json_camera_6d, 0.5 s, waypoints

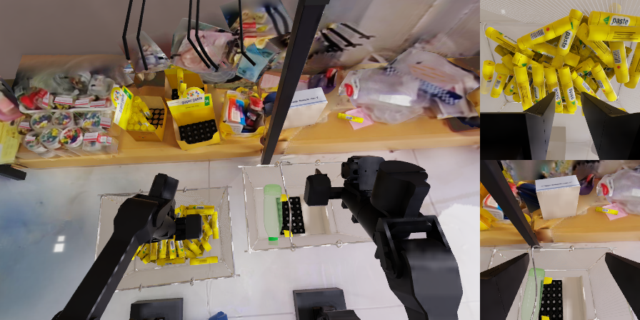R 220 29 515, -5 -44 90, 100 -3 4, 86. L -193 210 655, -2 43 90, 100 -7 5, 28. Camera 814, 0 -36 -93
{"right": {"position": [0.220, 0.029, 0.515], "rotation": [-0.007, -0.897, -0.441, 0.999, -0.027, 0.039], "gripper": 0.086}, "left": {"position": [-0.193, 0.210, 0.655], "rotation": [-0.080, -0.899, 0.431, 0.997, -0.065, 0.049], "gripper": 0.028}}

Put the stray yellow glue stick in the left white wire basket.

{"right": {"position": [0.220, 0.028, 0.515], "rotation": [-0.008, -0.897, -0.442, 0.999, -0.027, 0.038], "gripper": 0.086}, "left": {"position": [-0.235, 0.143, 0.527], "rotation": [-0.282, -0.947, 0.157, 0.953, -0.258, 0.159], "gripper": 0.030}}
